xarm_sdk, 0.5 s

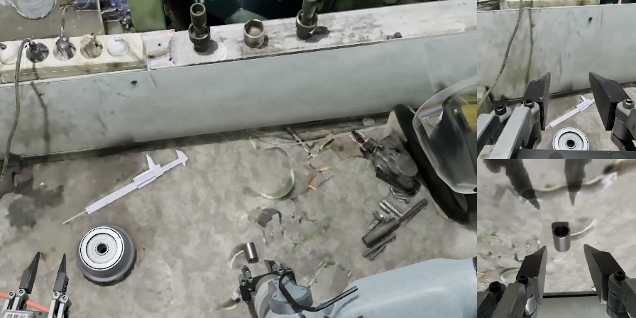R 331 -4 58, 51 7 -86, -7 100 4, 36. L 349 299 289, 94 -26 -21, -27 -96 1, 36. Camera 111 70 1201, 35 -7 -93, -19 -98 0
right.set_servo_cartesian([331.2, -3.8, 58.0, 177.2, 30.9, -177.2])
right.set_gripper_position(303)
left.set_servo_cartesian([349.1, 299.5, 289.1, 178.5, -77.8, -14.0])
left.set_gripper_position(303)

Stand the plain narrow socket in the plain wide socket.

right.set_servo_cartesian([336.0, -2.9, 56.9, 180.1, 30.6, -174.2])
left.set_servo_cartesian([348.9, 299.5, 288.9, 178.3, -77.9, -13.7])
left.set_gripper_position(310)
